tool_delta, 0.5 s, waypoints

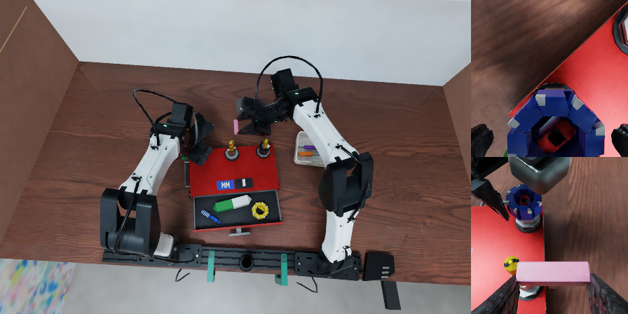R 27 731 410, -80 60 -2, -4 -2 100, 45. L -117 810 363, 21 94 27, 80 0 -61, 73. Camera 931, 1 92 38, 100 -1 0

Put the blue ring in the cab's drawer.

R498500501500499501455 L499502500500501500461
